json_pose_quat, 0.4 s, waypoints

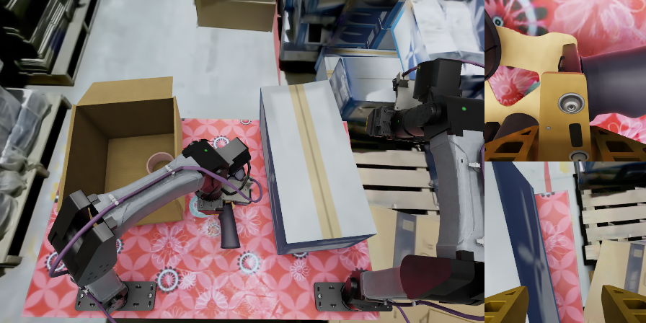R 364 -350 272, 48 -6 -87, -12 -99 0, 47. L 231 63 97, -1 1 -100, -100 -3 1, 29. Camera -7 2 850, 43 -2 -90, 0 -100 2
{"right": {"position": [0.364, -0.350, 0.272], "rotation": [0.016, 0.967, -0.055, 0.250], "gripper": 0.047}, "left": {"position": [0.231, 0.063, 0.097], "rotation": [0.000, 0.718, -0.696, -0.009], "gripper": 0.029}}

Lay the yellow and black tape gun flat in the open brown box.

{"left": {"position": [0.284, 0.078, 0.253], "rotation": [-0.028, 0.677, -0.726, 0.116], "gripper": 0.000}}
